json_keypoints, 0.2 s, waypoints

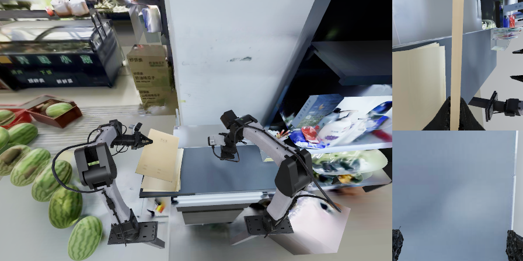R 319 -120 164, 7 27 -96, 100 -4 6, 88. L 400 253 156, 19 -86 -47, -17 -50 85, 6. Camera -115 36 885, 62 -4 -78, -5 -100 0
{"right": {"points": [310.9, -152.4, 279.0, 265.8, -117.8, 160.4, 373.1, -122.0, 167.2]}, "left": {"points": [377.0, 356.4, 212.2, 397.8, 246.3, 167.3, 402.1, 259.1, 145.3]}}

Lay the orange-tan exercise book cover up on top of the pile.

{"right": {"points": [311.3, -152.5, 279.9, 266.3, -117.6, 161.1, 374.4, -122.0, 168.4]}, "left": {"points": [360.1, 358.8, 214.1, 377.5, 248.7, 168.6, 380.3, 258.1, 151.2]}}
